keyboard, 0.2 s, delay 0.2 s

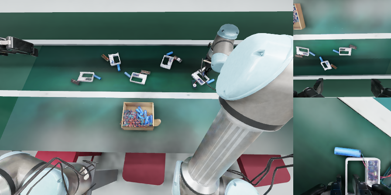R 326 757 500, 0 100 0, -82 0 -57, 25. L -378 342 310, 2 88 47, -100 0 5, 87. Camera 766, -2 91 42, 100 2 0

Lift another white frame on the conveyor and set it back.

R> a14 r24 w6 q13 x1
